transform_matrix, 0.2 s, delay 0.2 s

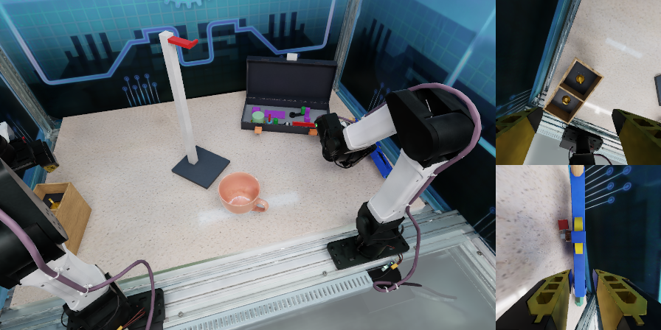R 268 -439 70, 26 -85 -47, -12 -51 85, 31. L 260 435 228, 23 10 -97, 37 -93 0, 93. Camera -225 73 694, 64 -17 -75, -26 -96 0
right matrix: 0.960 -0.117 0.255 0.268 0.163 -0.508 -0.846 -0.439 0.228 0.853 -0.469 0.070; gripper: 0.031
left matrix: 0.898 0.374 0.231 0.260 0.361 -0.928 0.098 0.435 0.251 -0.005 -0.968 0.228; gripper: 0.093

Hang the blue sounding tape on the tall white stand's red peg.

right matrix: 0.960 -0.117 0.255 0.271 0.163 -0.508 -0.846 -0.455 0.228 0.853 -0.469 0.058; gripper: 0.038
left matrix: 0.898 0.374 0.232 0.260 0.360 -0.928 0.098 0.435 0.252 -0.005 -0.968 0.228
